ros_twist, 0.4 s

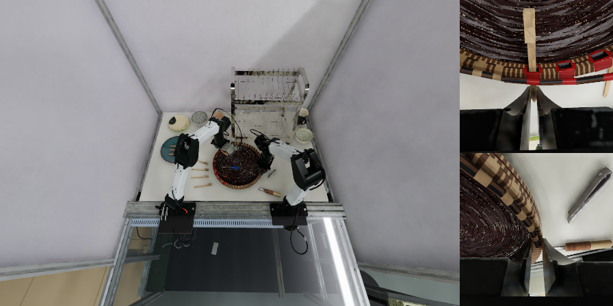R 215 -175 47, -3 -2 -100, -44 -90 3, 14. L 392 99 48, -7 -6 -100, -78 63 2, 7. Camera -190 -4 979, 50 2 -87, 1 -100 -2

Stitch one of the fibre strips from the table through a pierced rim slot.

right_twist: {linear: {x: 0.001, y: 0.000, z: 0.001}, angular: {x: 0.00, y: 0.00, z: 0.00}}
right_gripper: {position: 0.000}
left_twist: {linear: {x: 0.022, y: 0.023, z: -0.001}, angular: {x: -0.16, y: 0.13, z: -0.03}}
left_gripper: {position: 0.000}
